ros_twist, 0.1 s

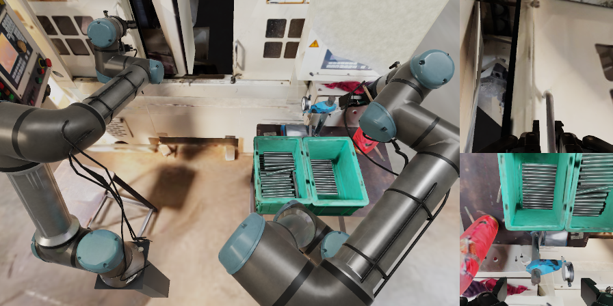R 383 -407 414, 48 2 -88, -3 100 1, 88. L 814 402 398, 88 13 -46, -15 99 1, 20. Camera -192 -21 1044, 54 0 -84, 1 -100 1

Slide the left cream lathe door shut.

right_twist: {linear: {x: 0.000, y: 0.000, z: 0.000}, angular: {x: 0.00, y: 0.00, z: 0.00}}
right_gripper: {position: 0.088}
left_twist: {linear: {x: 0.004, y: -0.204, z: 0.001}, angular: {x: 0.01, y: 0.03, z: -0.18}}
left_gripper: {position: 0.020}
